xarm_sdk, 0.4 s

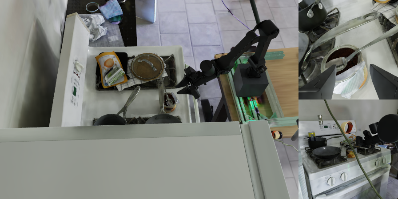R 438 154 101, 88 20 -43, 5 -94 -34, 42. Camera 605 898 1301, -2 -50 -87, -100 3 0
arm.set_servo_cartesian([438.0, 153.6, 101.4, -141.5, -56.4, -30.6])
arm.set_gripper_position(418)

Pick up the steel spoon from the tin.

arm.set_servo_cartesian([475.7, 106.8, 99.5, -119.0, -31.4, -54.5])
arm.set_gripper_position(416)
